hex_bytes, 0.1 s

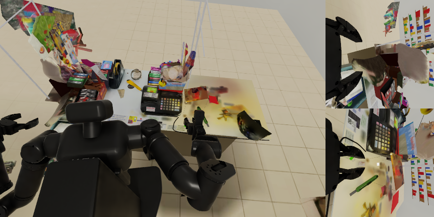R 191 896 518, -4 61 79, 100 5 1, 34. L -746 813 481, 18 57 80, 97 3 -23, 105. Camera 943, 2 83 56, 100 -2 0

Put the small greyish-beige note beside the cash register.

7ED8038377CF7C6828A9B800800800800800800000
